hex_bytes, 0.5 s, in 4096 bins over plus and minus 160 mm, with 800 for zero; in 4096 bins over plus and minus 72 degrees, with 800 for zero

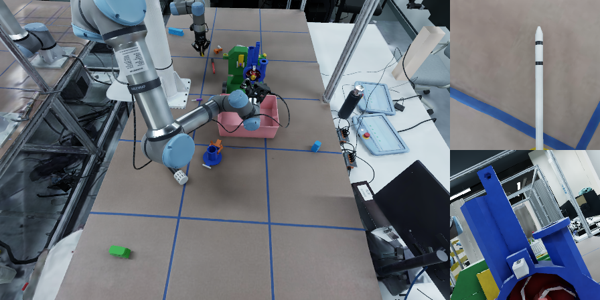R 147 792 1006, 9 -1 100, 89 44 -7, 46. L -166 966 1518, 0 100 0, 92 0 40, 15. Camera 1012, 0 82 57, 100 0 0

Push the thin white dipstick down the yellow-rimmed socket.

8008008008008008007D35DF8D879282674C783FFA
